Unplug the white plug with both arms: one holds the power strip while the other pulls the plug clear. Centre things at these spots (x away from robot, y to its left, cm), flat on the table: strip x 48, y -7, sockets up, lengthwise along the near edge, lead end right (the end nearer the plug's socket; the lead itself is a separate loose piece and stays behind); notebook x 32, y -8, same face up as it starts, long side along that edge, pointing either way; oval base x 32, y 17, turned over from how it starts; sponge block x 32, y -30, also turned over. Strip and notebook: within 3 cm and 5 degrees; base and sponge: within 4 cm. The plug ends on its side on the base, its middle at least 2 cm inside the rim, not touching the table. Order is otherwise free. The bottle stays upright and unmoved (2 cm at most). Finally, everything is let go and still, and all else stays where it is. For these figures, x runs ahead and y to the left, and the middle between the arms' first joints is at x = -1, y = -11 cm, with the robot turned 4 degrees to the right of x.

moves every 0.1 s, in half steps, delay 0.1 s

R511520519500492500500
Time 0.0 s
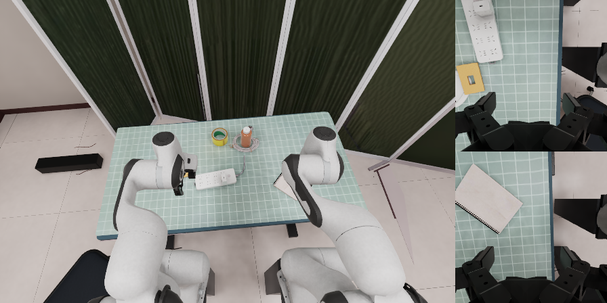C558 R573733359500600499500499400085e573646244 L446734356499600498503498400085e448647239

R521538540500484500500
R530552553500482500500
R528548552500482500500
R524540548500480500500 L493520517502498500500
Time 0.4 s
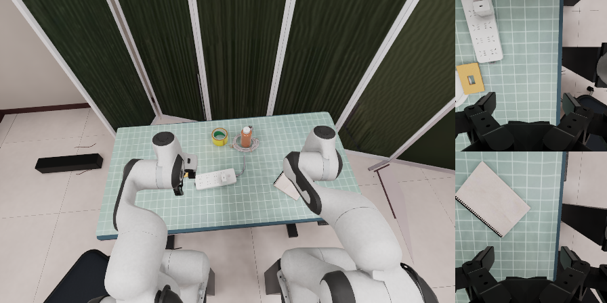C558 R577741367500600499510499401085e574643252 L446734356499600498503498400085e448647240

R524544548500480500500 L485542537504496500500
R526548550500482500500 L480560549504496500500
R526546550500482500500 L480558549504496500500
R524544548500480500500 L482548545506496500500
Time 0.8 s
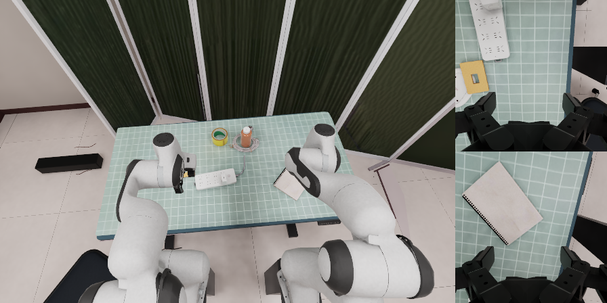C558 R582750376500600500524500403085e575640267 L444742363500600500505500400085e449644248

R526544550500480500500 L480546545506496500500
R526546550500482500500 L480552545506496500500
R526544550500482500500 L480552547506496502500
R524544550500482500500 L480550547504496502500
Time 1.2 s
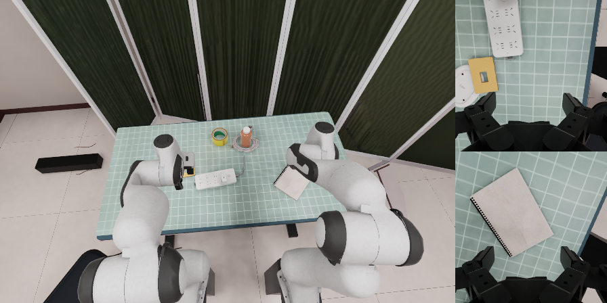C558 R588761387501600500539499408085e576640284 L440754373499600505509505401085e448641263

R524546548500482502500 L480550547504496500500
R524546550500482502500 L480550547504496500500
R524546550500480502500 L480552545506496500500
R524544550500480500500 L482550545506496500500
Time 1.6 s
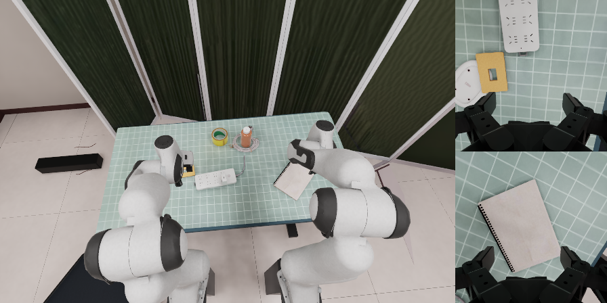C558 R593770397500600500552499415085e577643299 L436764382498600508511508401085e447640278

R524546548502482500500 L482550547506496500500
R526546550502482500500 L480550547504496500500
R526546550500482502500 L482550547504496500500
R524546550500482502500 L482550547506496500500
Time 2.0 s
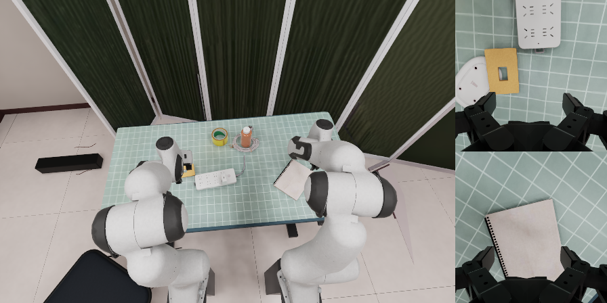C558 R598780406500600500563500423085e577649312 L432775391497599511514512402085e446642293

R524546550500482502500 L482552547506496500500
R514528529500490500500 L490532527
R512522527500490500500 L490526525502498498500
R512520527500488500500 L490522525
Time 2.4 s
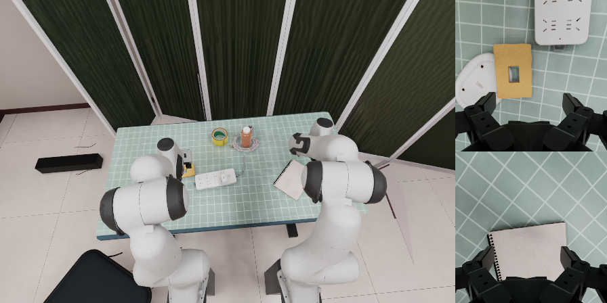C558 R601786414500600500571500429085e579655323 L430782398497599514516515402085e445646305

R518530532500488500500 L488532529504498500500
R513524519500494500500 L494526520
R505512514500496502500 L497514514
R503508514500494502500 L495510512
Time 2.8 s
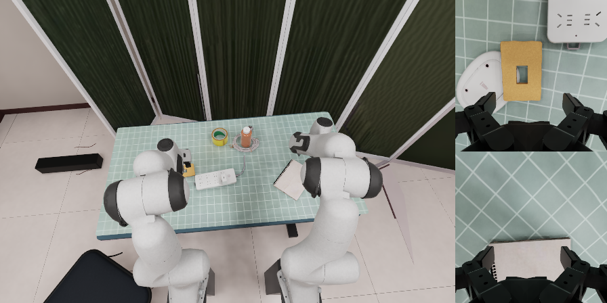C558 R604791418500600500575500433085e580658327 L428787402497599516517516403085e444648310

R509514517500494502500 L493516515500498500500
R509516513500496500500 L495518514
R505512510500496500500 L497512512
R503508512500494500500 L497510510502498498500
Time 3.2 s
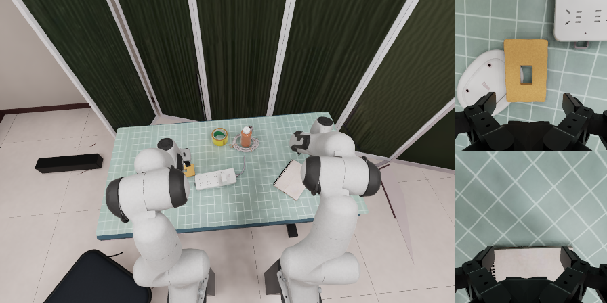C558 R605793420500600500577500436085e581660329 L427789404496599516518516403085e443650313

R507512513 L497512512
R507512511500496500500 L497514510
R504506506 L499508508
R502502504 L500502506
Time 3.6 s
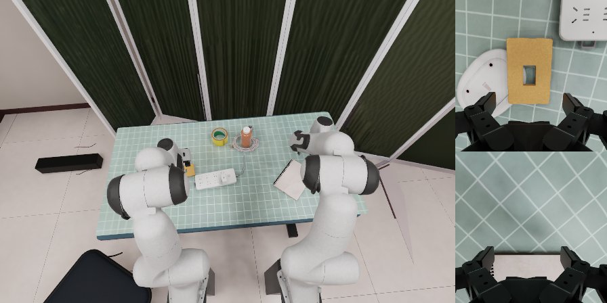C558 R606795422500600500579500438085e581662331 L427791406497599517519517403085e443651315

hold
hold
hold
hold
hold
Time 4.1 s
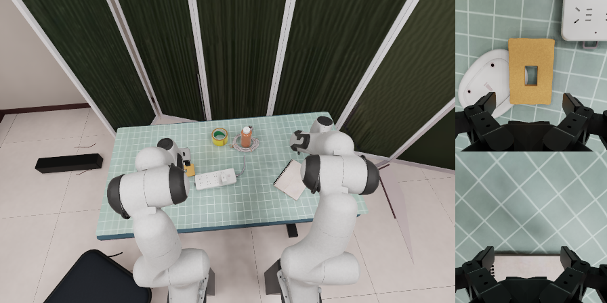C558 R606795422500600500579500438085e582663332 L426791406497598517519517403085e443651316

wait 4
R498526496 L502516498
R495552494 L502532498
R495560494 L502544504
R496546496 L497544510
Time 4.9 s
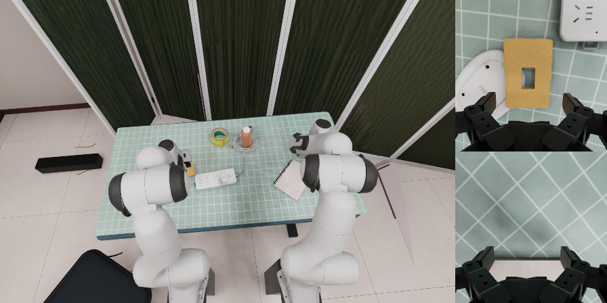C558 R606802421500600500579500439085e582665334 L427796406497599516519517403085e443653318

R493520491 L497534510
R489512487 L497528508
R484508479502504500500 L500518504
R482502472502506500500 L500514504
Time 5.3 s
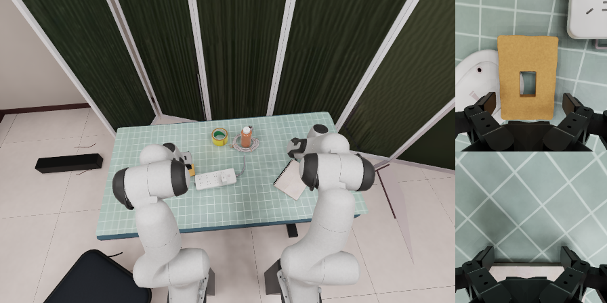C558 R604807420500600500579500438085e582667336 L426803407497599517519517403085e442657324

R479496458500512500500 L500508504
R474498446500516500500 L500506504
R469498437500520500500 L500502502502498502460
R463498435502522500500 L500500500502498502460
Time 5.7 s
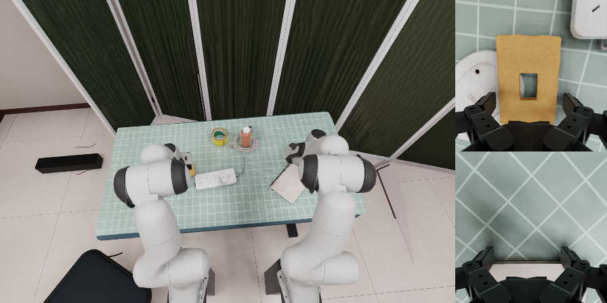C558 R599807410500600500571500430085e580662332 L426805408497599517519517403082e441659326

R465498437500522500500 L500500498502500500460
R463498441500522500500 L500500498500500500460
R459500438500522500500 L500500498500500500460
R457500440502520498500 L500500498500500500460
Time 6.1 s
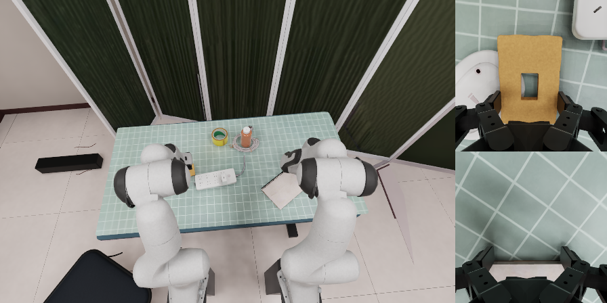C558 R592807398499600500559500419085e576657326 L426804408497598517519518404068e442658325

R453498442500520498500 L507476493500500500460
R452496446500520500500 L511452487
R452496452502518500500 L515436485500500498490
R450498450502518500500 L523448486499502486490
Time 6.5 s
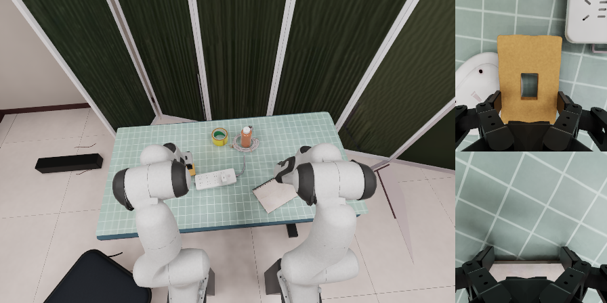C558 R582807387500600500547500412085e572653321 L428797406497598518519518404067e442655321

R444502449500518500500 L531468486500504476490
R445498455500518500500 L533474489502504474490
R443498459500516500500 L537470489504504474490
R441500457500516500500 L549470490502504472490
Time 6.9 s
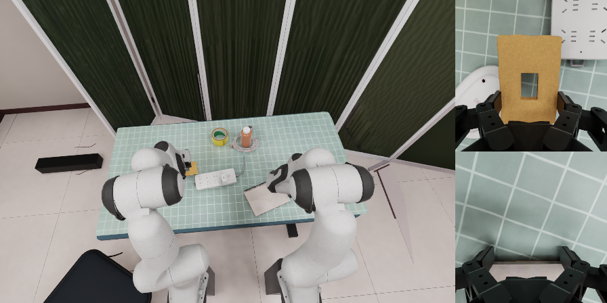C558 R571807378500600500536500407085e567651316 L435791403514597518520515403067e439650314

R441498461502514500500 L545474490502504472490
R439498463502514500500 L539476489502504474490
R439498465500514500500 L543472489502504474490
R436500469500512500500 L543472491502506474490
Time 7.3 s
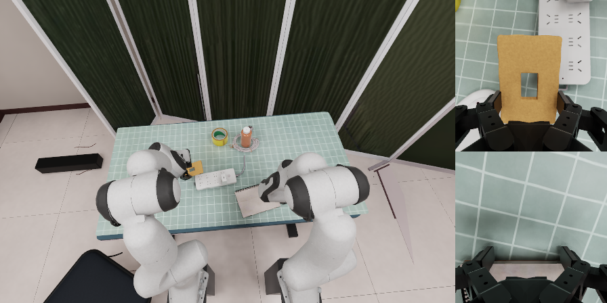C558 R558807371500600500527500404085e563649313 L444787400533593518520511403067e438648309

R436498471500512500500 L541472491504504474490
R436498471500512500500 L539474491504504474490
R436498473500512500500 L539476489504504476490
R436498477502512500500 L539476489502504476490
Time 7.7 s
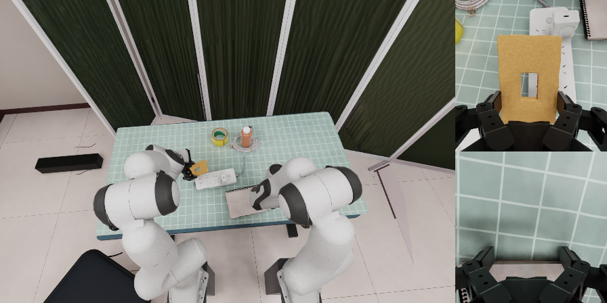C558 R545807365500600500519500402085e558649310 L453782398550585518519509402067e438647306

R434500479502512500500 L539474491502504476490
R436500479500510500500 L537476491502504476490
R437500481500508500500 L537474493504502476490
R439500485500508500500 L537476491504502476490
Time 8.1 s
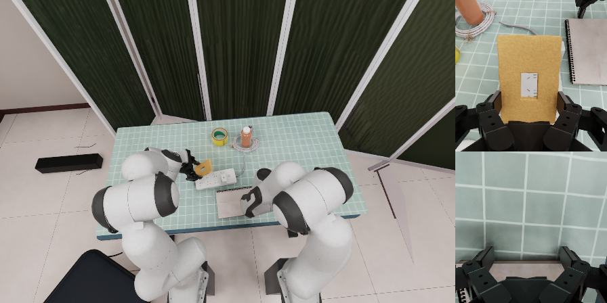C558 R531807361500600500512500401085e553649307 L461778396564575517518506402067e438646305

R449500490500506500500 L537476489502504478490
R459502491500504498500 L535476491502504478490
R482500497 L535476493504502478490
R496500498 L535478493504502478490
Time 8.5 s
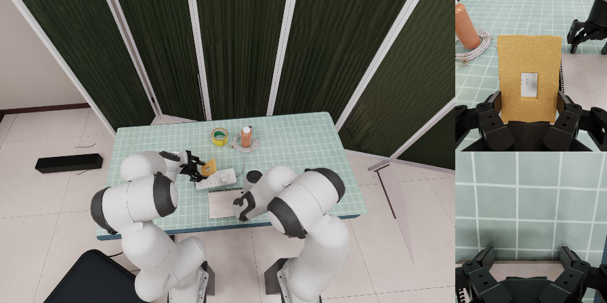C558 R523807360500600501509501400085e551649306 L468774393576564516517505402067e437646305

R512472503497502516500 L535480491502504480490
R520444504496502530500 L533480493502504480490
R522446504498500526500 L518486499503502486490
R502456504498498526500 L518486497503500486490
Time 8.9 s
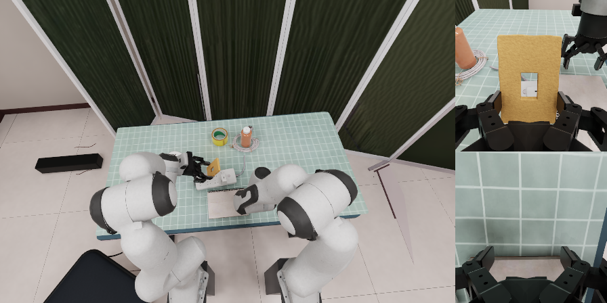C558 R527798362486599499508501400085e557646303 L475771391584553515515503401067e436647306

R479466506497500532500 L527482494501502482490
R482448523497502542500 L535478491502504480490
R492440527497500542500 L531482494502502480490
R484448521497498540500 L528482496504502480490
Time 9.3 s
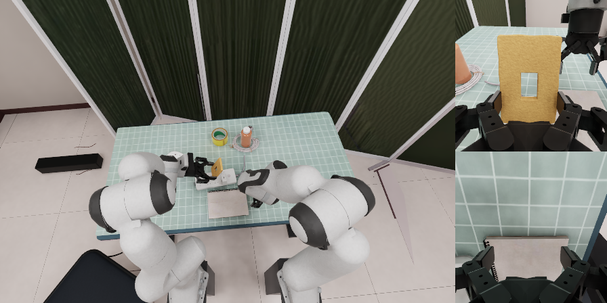C558 R523789365462592497508500400085e563643297 L481767390590542513514501401067e435648307

R482452521497500540500 L529482492504502480490
R486450523497502540500 L527482492501502482490
R486446523497500540500 L529480492501502482490
R484446523497500540500 L529480494501502482490
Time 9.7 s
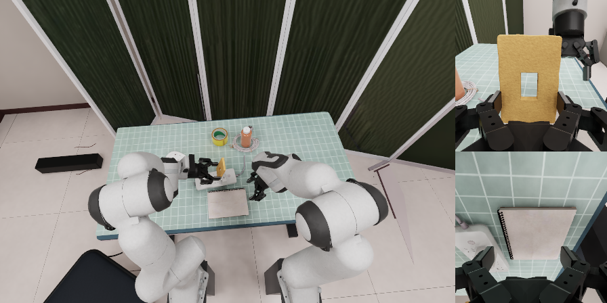C558 R519778369438578495508500400085e568642296 L487764387595529512512500401067e433649309

R486448523497500540500 L526484496503502482490
R488450525497500540500 L522484496503502484490
R486450525497500540500 L522484496501502484490
R484448525497500540500 L522482496501502484490
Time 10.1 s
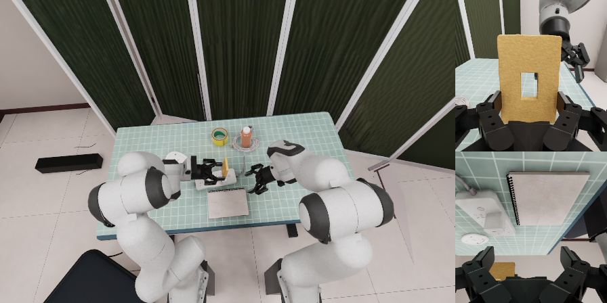C558 R516767374418557493509500400085e570643299 L492761386598518511511500401067e431651312

R484448525497502540500 L522484496503502484490
R486450525497502540500 L520486498503502486490
R486450527497500538500 L520486498501502488490
R488452525497500536500 L518486499501500490490
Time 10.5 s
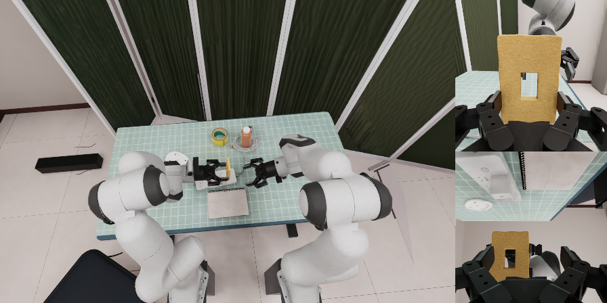C558 R513756379405531492509500400085e572645306 L497758384599508509509499400067e429653314

R490460521498500530500 L514490499503500490490
R493470513500502524500 L510492499503500492490
R495484508501502512500 L504494500
R495484508499502510500 L502494504
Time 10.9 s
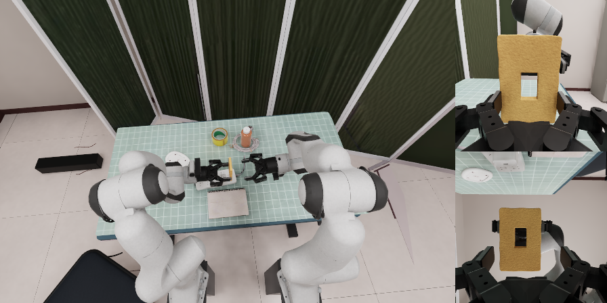C558 R512749382401514492508500400085e573648312 L499757384600503509509499400067e428654315

R495482508499500512500 L502492502500500498490
R495482510499500514500 L504494500
R497488510499500512500 L504494500500500496490
R495486508499502510500 L504496502
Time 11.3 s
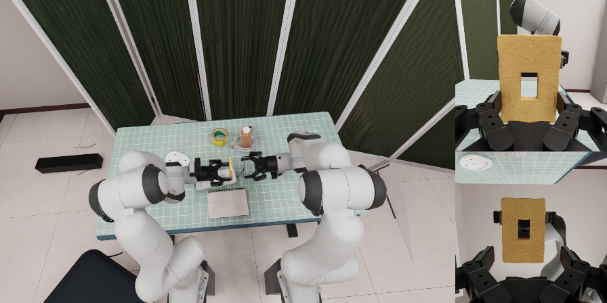C558 R511746384401506491509500400085e573649314 L499757383600502509509499400067e428654315

R495486508499502510500 L504496502
R495486508499502510500 L502496502
R498492506499500508500 L502494502
R500498504 L500496502
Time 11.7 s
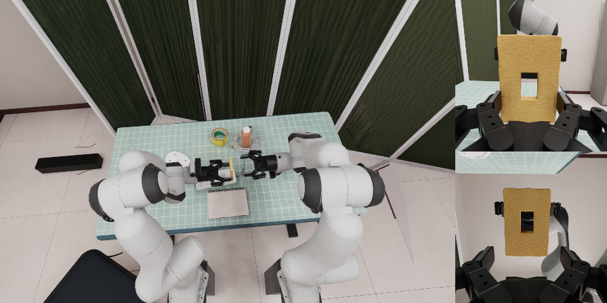C558 R510743385400500492508500400085e574650316 L500757383600501509509499400067e428654316

L500496502
L500496502
L500496502
L500496502
hold
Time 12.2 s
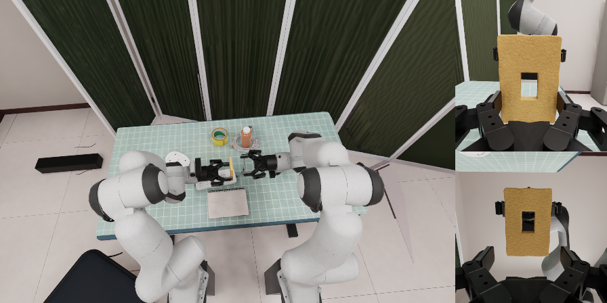C558 R510744385400500491509500400085e574650316 L500756384600501509509499400067e428654316

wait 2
R476496504
R453490508
R442494503
R452498502
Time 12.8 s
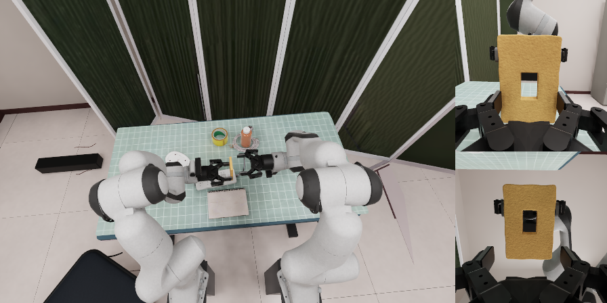C558 R504742386400499491509500400085e572650316 L500756384600501509509499400067e428654315

R472502500
R480502500
R484502501
R488502501
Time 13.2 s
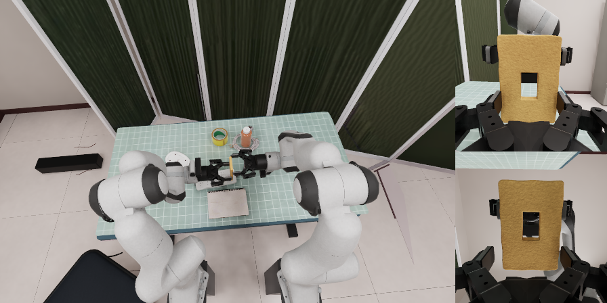C558 R498742385400499492508500400085e571650315 L500756384600501509509499400067e428654315

R496502502500500498460
R500502502500500498460
R500500500500500498460
R498500504500502500460 L504502494
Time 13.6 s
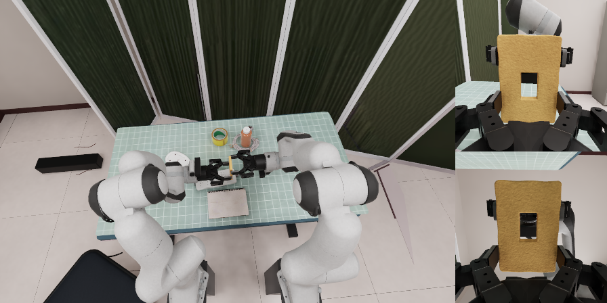C558 R497742385400500491509500400071e570650315 L499756384600501509509499400067e428654315

R498502504500500500460 L506502495500502498518
R496500504500500500460 L504502496502502498518
R496500506500500500460 L490500495502502498518
R496500504 L472500496500502500512
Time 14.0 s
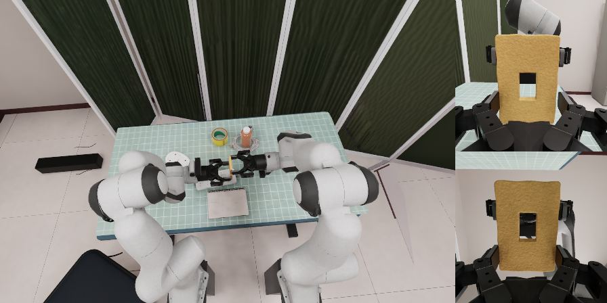C558 R497742385400500491509500400068e570649314 L500756383600500508508500400082e427654315

R513518493501500484490 L456502498
R531534484503502468490 L452500498
R538538473503500460490 L454510520493492511500
R531534468503498462490 L452520542486486525500
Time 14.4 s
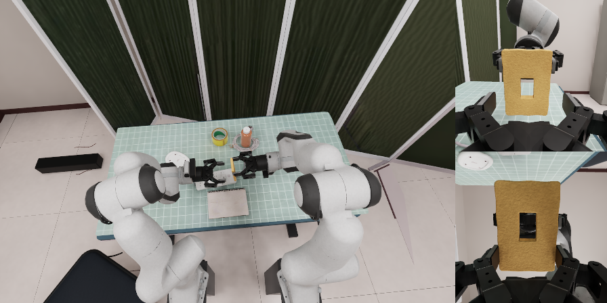C558 R502747383402518493507500400068e570647310 L491757384600502510510497400085e427653314

R530540472501498460490 L449522554483484533500
R532540475501500462490 L454518552482484529500
R534536473503500462490 L452526552482484527500
R532540471503498462490 L448526550482484529500
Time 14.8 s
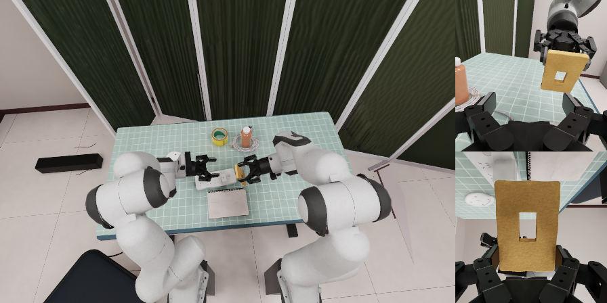C558 R508755380409541493507500400068e570644301 L483761393596523518521489403085e430650310

R532540473503498460490 L448524550481484531500
R532538475503498462490 L450522550483484531500
R534538473503500462490 L452524550484486529500
R536540473501500462490 L448526548482486529500
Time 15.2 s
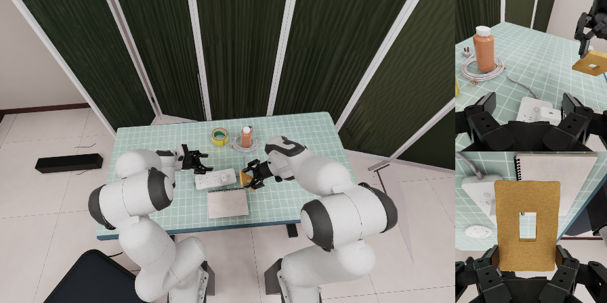C558 R515764374426567495508501400068e570641292 L472767404584548524536482409085e433649309

R536540473501498460490 L446524552482484529500
R534538475503498460490 L448526550482484529500
R534538475503500460490 L450528550482484529500
R536538473503500462490 L448528552482484529500
